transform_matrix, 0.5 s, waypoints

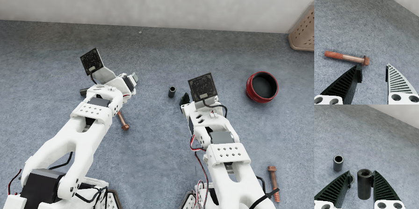R 234 -98 87, 81 8 -58, 26 -93 24, 17. L 274 63 73, 74 -12 -66, 26 -85 46, 26. Camera 42 -2 451, 41 -1 -91, 3 -100 2
right matrix: 0.525 0.264 0.809 0.234 0.350 -0.934 0.077 -0.098 0.776 0.243 -0.582 0.087; gripper: 0.017
left matrix: 0.616 0.260 0.743 0.274 0.510 -0.851 -0.125 0.063 0.600 0.456 -0.657 0.073; gripper: 0.026

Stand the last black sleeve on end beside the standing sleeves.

right matrix: 0.248 0.327 0.912 0.242 0.173 -0.941 0.290 -0.041 0.953 0.086 -0.289 0.088; gripper: 0.000
left matrix: 0.539 0.559 0.630 0.274 0.739 -0.673 -0.035 0.100 0.403 0.484 -0.776 0.070
